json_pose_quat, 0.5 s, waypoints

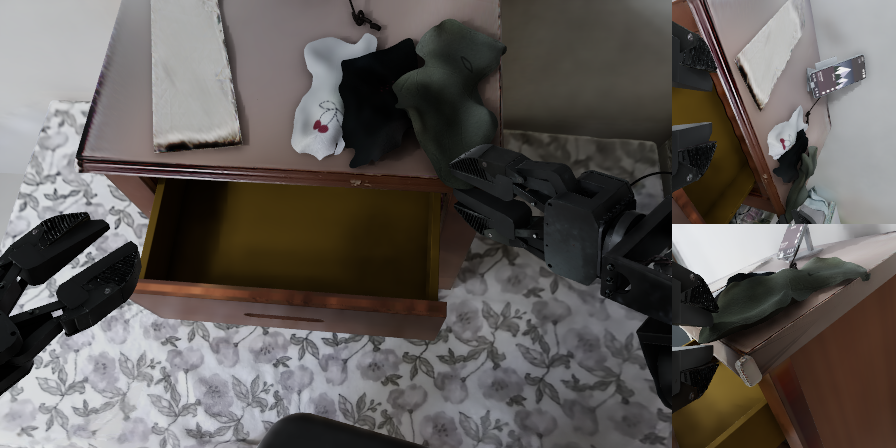R 394 -93 516, 56 66 -50, -55 -16 -82, 17. L 315 248 565, 75 -52 -41, -57 -82 0, 29. Camera 149 -6 1051, 35 8 -93, 2 -100 -7
{"right": {"position": [0.394, -0.093, 0.516], "rotation": [0.491, -0.756, 0.423, -0.094], "gripper": 0.017}, "left": {"position": [0.315, 0.248, 0.565], "rotation": [0.161, 0.801, -0.252, 0.519], "gripper": 0.029}}

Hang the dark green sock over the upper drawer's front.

{"right": {"position": [0.397, -0.094, 0.530], "rotation": [0.490, -0.755, 0.425, -0.096], "gripper": 0.008}, "left": {"position": [0.315, 0.249, 0.566], "rotation": [0.164, 0.800, -0.250, 0.520], "gripper": 0.028}}
